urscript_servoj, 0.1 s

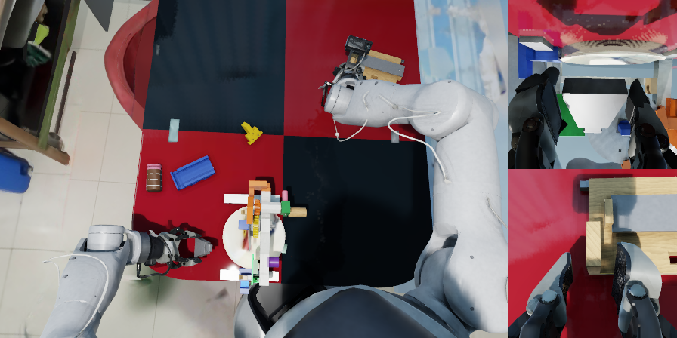R joints 10 -42 -65 -69 92 28 -38, 483 -621 51, 43 -70 -57, -85 -53 0, 35. L joints -5 -73 57 -59 -110 38 -61, 347 100 63, -50 -58 -65, 77 -63 -3, 54. Camera 253 -33 994, 17 -14 -97, -64 -77 0
servoj([0.1708, -0.7396, -1.1277, -1.2030, 1.6076, 0.4814, -0.6685]) # right
rq_move(181) # right
servoj([-0.0886, -1.2715, 0.9917, -1.0324, -1.9125, 0.6719, -1.0696]) # left
rq_move(140) # left

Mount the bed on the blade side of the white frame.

servoj([0.1462, -0.7518, -1.1262, -1.1666, 1.6045, 0.4690, -0.6478]) # right
rq_move(183) # right
rq_move(226) # left
